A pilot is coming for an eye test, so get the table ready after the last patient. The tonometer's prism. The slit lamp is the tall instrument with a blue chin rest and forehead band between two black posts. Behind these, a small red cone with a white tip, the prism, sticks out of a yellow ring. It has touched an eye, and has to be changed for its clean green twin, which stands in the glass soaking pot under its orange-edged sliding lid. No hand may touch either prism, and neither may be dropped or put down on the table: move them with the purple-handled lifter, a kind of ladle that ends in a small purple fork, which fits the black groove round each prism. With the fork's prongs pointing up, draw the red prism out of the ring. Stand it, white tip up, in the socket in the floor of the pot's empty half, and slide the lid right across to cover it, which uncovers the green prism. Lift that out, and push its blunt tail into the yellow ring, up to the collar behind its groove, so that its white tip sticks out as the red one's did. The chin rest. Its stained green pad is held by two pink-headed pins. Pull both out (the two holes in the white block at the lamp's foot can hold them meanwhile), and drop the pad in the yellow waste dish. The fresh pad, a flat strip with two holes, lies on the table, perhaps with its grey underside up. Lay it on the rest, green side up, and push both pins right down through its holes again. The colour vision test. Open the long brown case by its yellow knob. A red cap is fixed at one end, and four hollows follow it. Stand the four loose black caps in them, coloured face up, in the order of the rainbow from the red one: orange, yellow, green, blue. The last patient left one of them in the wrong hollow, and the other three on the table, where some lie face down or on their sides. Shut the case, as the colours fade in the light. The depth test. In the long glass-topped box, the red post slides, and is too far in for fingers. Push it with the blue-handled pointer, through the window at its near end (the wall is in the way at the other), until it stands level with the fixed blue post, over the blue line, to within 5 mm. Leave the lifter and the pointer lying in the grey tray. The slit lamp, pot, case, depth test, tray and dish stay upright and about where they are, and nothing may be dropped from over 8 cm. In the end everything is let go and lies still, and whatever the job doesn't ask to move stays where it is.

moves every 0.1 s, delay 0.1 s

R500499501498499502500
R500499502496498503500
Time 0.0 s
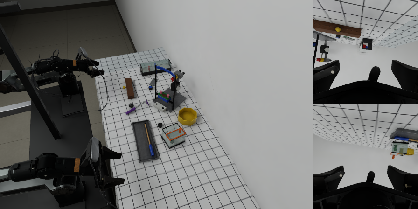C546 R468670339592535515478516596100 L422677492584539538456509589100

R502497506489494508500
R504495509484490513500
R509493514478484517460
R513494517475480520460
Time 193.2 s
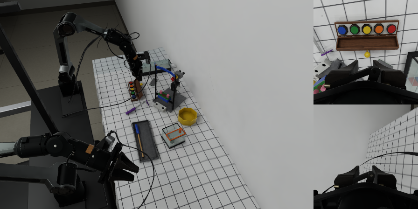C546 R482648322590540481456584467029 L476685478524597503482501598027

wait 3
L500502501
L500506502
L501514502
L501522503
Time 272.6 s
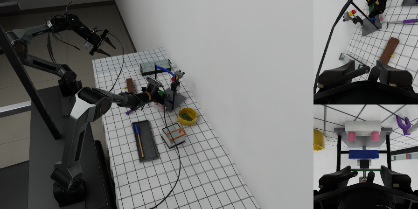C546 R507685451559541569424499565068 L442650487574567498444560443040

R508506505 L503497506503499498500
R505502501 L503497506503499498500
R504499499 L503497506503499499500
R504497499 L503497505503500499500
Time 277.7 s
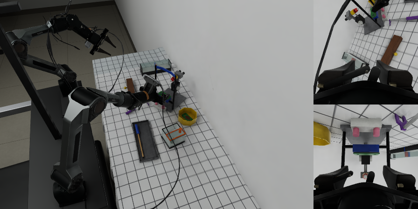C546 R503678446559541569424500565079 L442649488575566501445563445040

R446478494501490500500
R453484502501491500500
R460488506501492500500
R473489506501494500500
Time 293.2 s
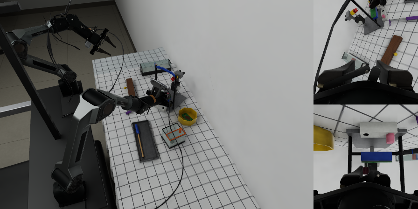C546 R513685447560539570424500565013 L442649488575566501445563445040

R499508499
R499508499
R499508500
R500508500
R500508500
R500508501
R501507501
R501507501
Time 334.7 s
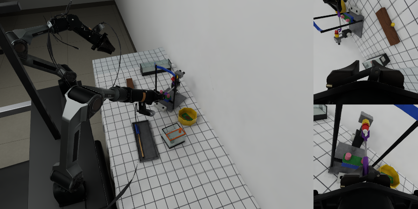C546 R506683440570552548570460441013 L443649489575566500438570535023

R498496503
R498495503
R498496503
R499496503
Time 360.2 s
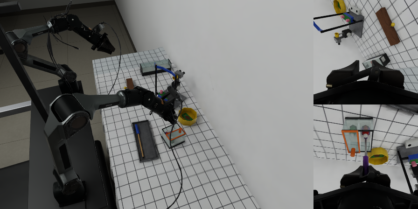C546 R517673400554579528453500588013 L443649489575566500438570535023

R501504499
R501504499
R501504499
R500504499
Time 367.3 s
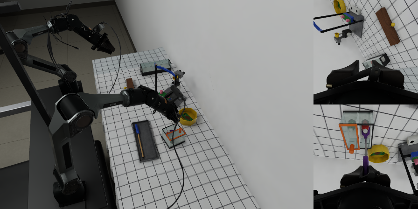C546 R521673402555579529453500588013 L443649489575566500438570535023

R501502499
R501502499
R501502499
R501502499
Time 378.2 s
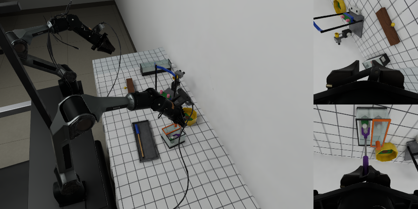C546 R527672395553579529452500588013 L443649489575566500438570535024

R503507500
R503507500
R502506500
R501503500
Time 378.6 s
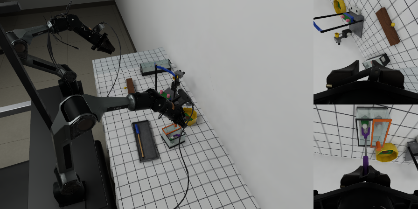C546 R527673396554579529452500588013 L443649489575566500438570535024

hold
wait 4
R499500501
R497500501
R497500500
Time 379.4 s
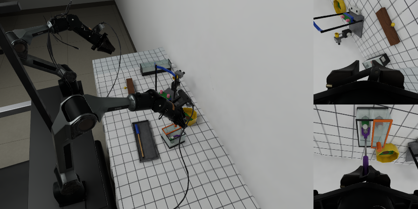C546 R527673395554580528453501588013 L443649489575566500438570535024

R496500500
R497498501
R497497502
R498496502
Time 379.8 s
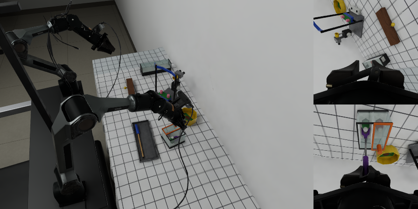C546 R527675395553580528453501588013 L443649489575566500438570535024

R498496502
R498495502
R498495502
R499495501
R499496501
R499497501
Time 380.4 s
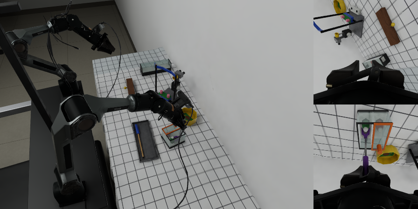C546 R527674395553580528453501588013 L443649489575566500438570535024

R499498501
hold
hold
hold
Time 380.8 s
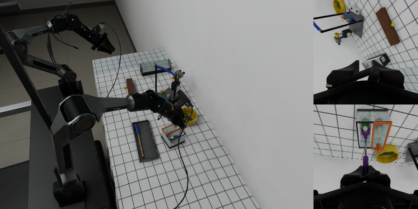C546 R526674395554580528453501588013 L443649489575566500438570535024

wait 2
R500500499
R499500499
R498500499
R498500498
R498500498
R498500498
R498500499
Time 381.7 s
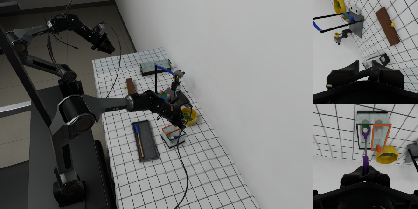C546 R525674394553580528453501588013 L443649489575566500438570535024

R497500499
R497500499
R497500498
R498500498
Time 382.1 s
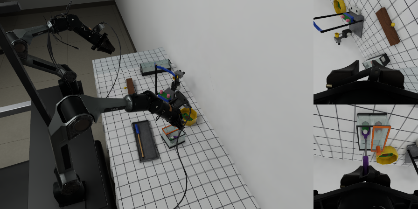C546 R524674394553580528453501588013 L443649489575566500438570535024

R498500498
R498500499
R498500499
R497500498
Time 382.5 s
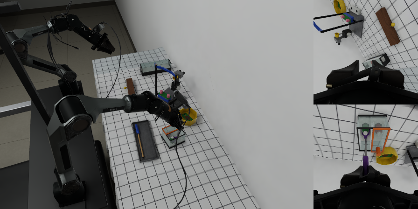C546 R524674393553580528453501588013 L443649489575566500438570535024

R497500498
R497500499
R498500499
R498500499
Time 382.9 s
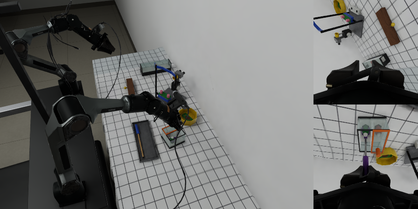C546 R523674393554580528453501588013 L443649489575566500438570535024

R498500499
hold
hold
hold
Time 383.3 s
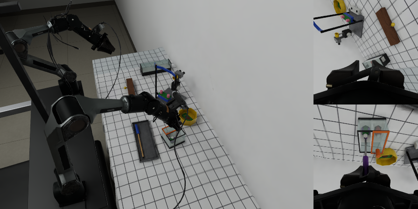C546 R522674392554580528453501588013 L443649489575566500438570535024

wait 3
R500499500
R501498500
R501496500500500501490
R502494500
R503492499500501502490
R503490500499500503490
R502489500499500504490
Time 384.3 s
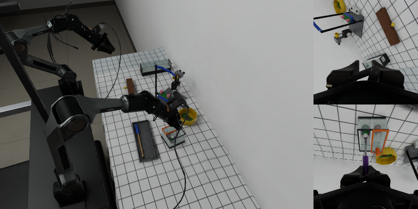C546 R522672393553580528453501588013 L443649489575566500438570535024

R502488500498500504490
R502488499498501504490
R502487499498501504490
R502488499498500504490
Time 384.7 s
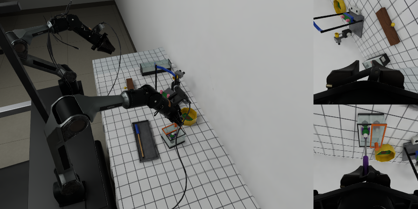C546 R523667393552581527453500588013 L443649489575566500438570535024

R502488499498500505490
R503487500498500505490
R503487499497500506490
R503487499497501506490
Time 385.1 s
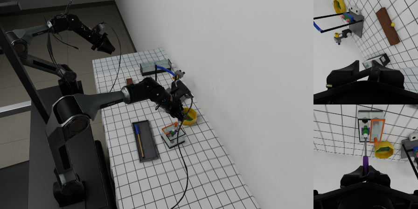C546 R523661394550583526453501588013 L443649489575566500438570535024

R503491499497500506490
R502495499498500505490
R501500498498500504490
R501503498499500504490
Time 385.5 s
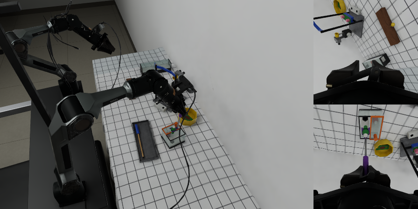C546 R524656394547585524453501588013 L443649489575566500438570535024

R501505498499500503490
R502505498
R502504499
R502504499
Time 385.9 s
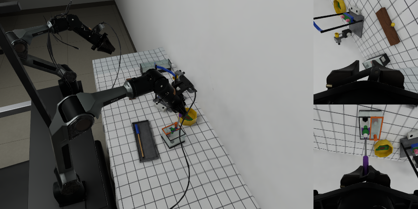C546 R524656394546585524453501588013 L443649489575566500438570535024

R501504499
R500502499
hold
hold
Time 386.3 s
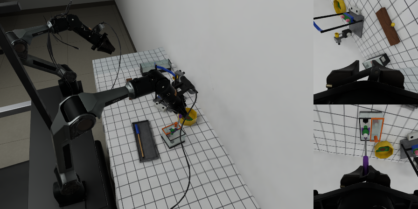C546 R524657394545586523453500588013 L443649489575566500438570535024

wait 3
R498497500502502500490
R497494500505503501490
R492490499510507502490
R488485499515511504490
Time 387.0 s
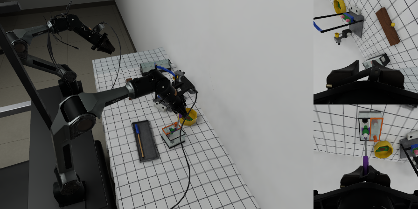C546 R524657394544586525454498589013 L443649489575566500438570535024

R483485499519514505490
R482486499521516506490
R481491499521517508490
R481494499521518509490
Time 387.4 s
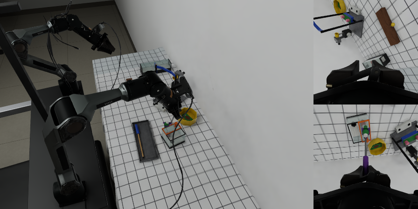C546 R519654393542584534468479592013 L443649489575566500438570535024

R481496500521518509490
R481497500521518508490
R481498500521518508490
R481499500521518508490
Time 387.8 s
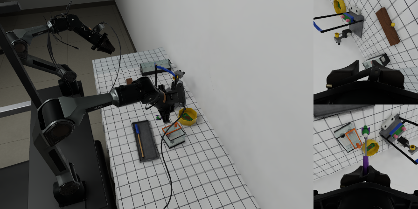C546 R513653393540581543490457590013 L443649489575566500438570535024

R480501501521518509490
R480502502521518509490
R480503502521519509490
R480504502521519509490
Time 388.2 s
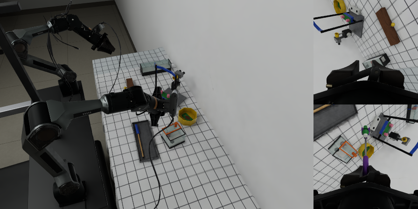C546 R506655393541575551512440579013 L443649489575566500438570535024

R480504504521519509490
R480505505520519509490
R479506507520518509490
R480508507520518510490
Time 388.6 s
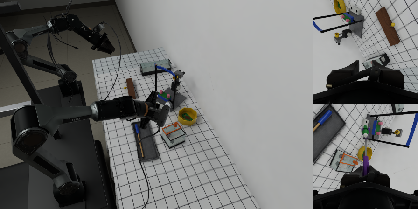C546 R500658394545569557535428560013 L443649489575566500438570535024

R480509508520518510490
R480509509519519511490
R481509510519519511490
R482510511518520512490
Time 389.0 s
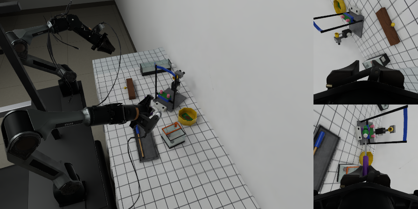C546 R493661397548563561553423536013 L443649489575566500438570535024

R484511511518520512490
R484511512518520512490
R486511513517519511490
R488513514518519512490
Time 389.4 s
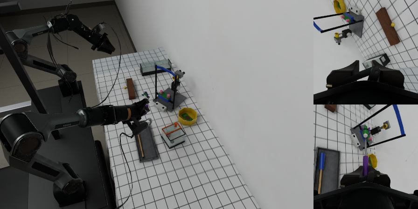C546 R487665401553558562568427509013 L443649489575566500438570535024

R490516515517520513490
R491518517517520513490
R492518518515520512490
R494518518515521512490
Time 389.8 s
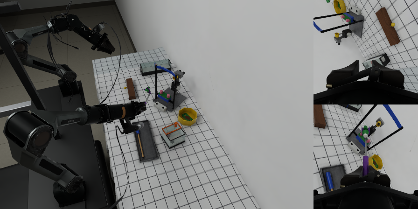C546 R484669408559554560576438481013 L443649489575566500438570535024

R497518518514522511490
R500516520514523510490
R504512521512522508490
R506510521511520507490
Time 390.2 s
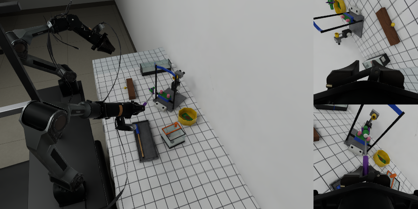C546 R482675414565554553576452455013 L443649489575566500438570535024

R512507520508514504490
R516504519505509502490
R518502520502504500490
R520500520
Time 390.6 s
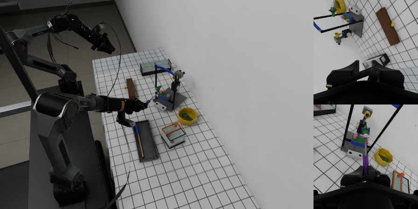C546 R486678422570554547570460441013 L443649489575566500438570535024

R521501520
R520502521
R518502521
R517502520
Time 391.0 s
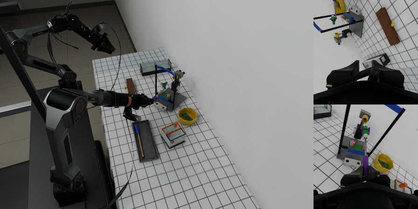C546 R493678429571553546569460439013 L443649489575566500438570535024

R515502518
R513502516
R510502512
R508501510
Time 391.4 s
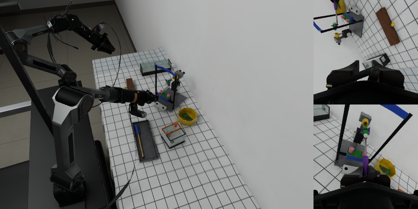C546 R498679435571553546569460440013 L443649489575566500438570535024

R506501508
R505500507
R503501505
R502501503
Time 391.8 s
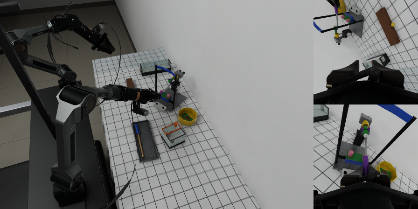C546 R501679437571553546569460440013 L443649489575566500438570535024

hold
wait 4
R500500501
R501500501
R502500502
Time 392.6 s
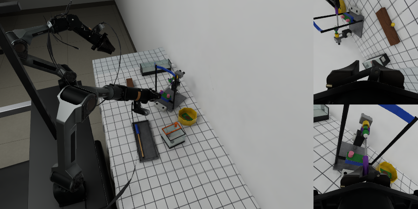C546 R501679438571553547569460440013 L443649489575566500438570535024

R502500502
hold
hold
hold
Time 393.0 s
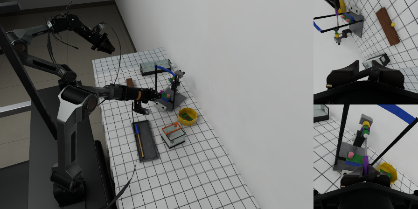C546 R502679438571553547570460440013 L443649489575566500438570535024

hold
hold
R500500500500501500490
hold
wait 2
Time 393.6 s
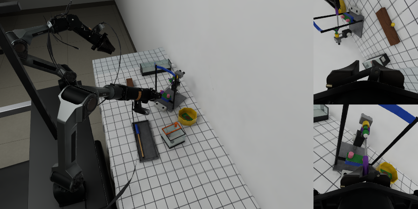C546 R502680439571554546569460440013 L443649489575566500438570535024

hold
hold
hold
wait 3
R501500500
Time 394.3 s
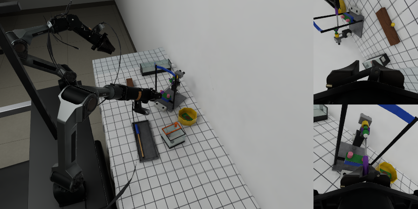C546 R502679438571553546569460440013 L443649489575566500438570535024

R501501501
R501500501
R501500502
R502500502
R502500502
R502500502
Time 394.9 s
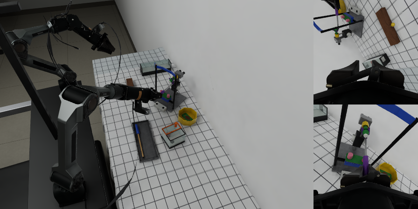C546 R502679439571553546569460440013 L443649489575566500438570535024

R501500503
R501501502
R501500502
hold
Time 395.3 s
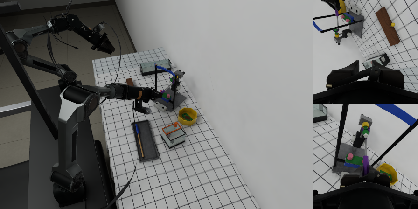C546 R503679440571553546569460440013 L443649489575566500438570535024

hold
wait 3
R501501501
R501501501
R502501502
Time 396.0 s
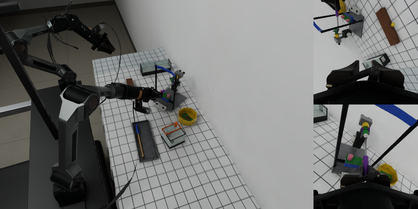C546 R503679440571553546569460440013 L443649489575566500438570535024

R502501503
R503500504
R503500504
R503500504
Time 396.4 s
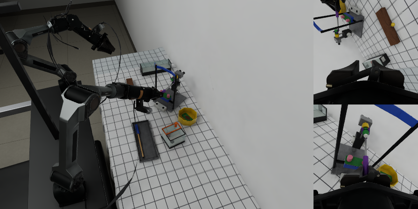C546 R504679441571553546569460440013 L443649489575566500438570535024

R503500504
R502500504
R502500504
R502500503
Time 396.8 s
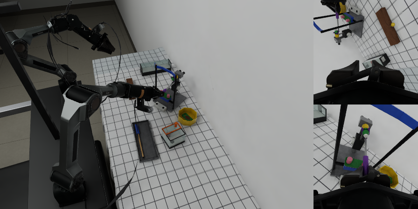C546 R505679442571553546569460440013 L443649489575566500438570535024

R501500502
R501500502
R501501502
R501501502
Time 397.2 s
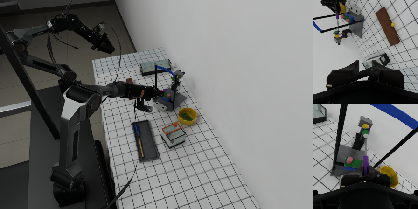C546 R505679442571553546569460440013 L443649489575566500438570535024

R501500502
R501500502
hold
hold
hold
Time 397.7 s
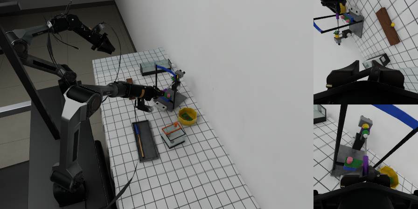C546 R505680443571553546569460439013 L443649489575566500438570535024

hold
R500500500
R500500499
R500501498
R500503498
R500504497
R500506496
R501508496
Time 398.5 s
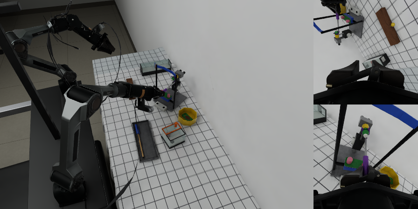C546 R505680443571553546569460439013 L443649489575566500438570535024

R501510495
R501512494
R502514493
R502515493
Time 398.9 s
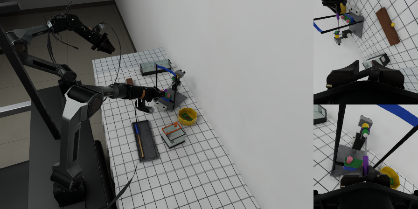C546 R506681443571552547569461439013 L443649489575566500438570535024

R502515492
R501513493
R500511493
R498508495
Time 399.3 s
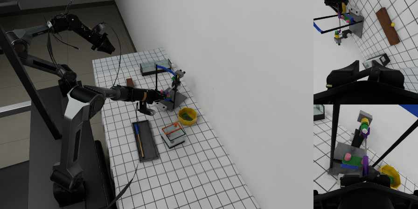C546 R507684442571552547569461439013 L443649489575566500438570535024

R497507495
R497506495
R497506495
R497506496
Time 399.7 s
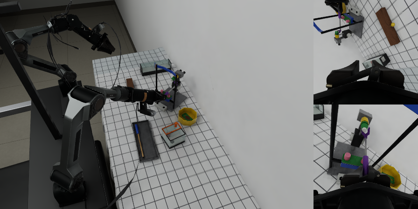C546 R508684441571552547569461439013 L443649489575566500438570535024

R497506496
R497504496
R498502498
R498501499
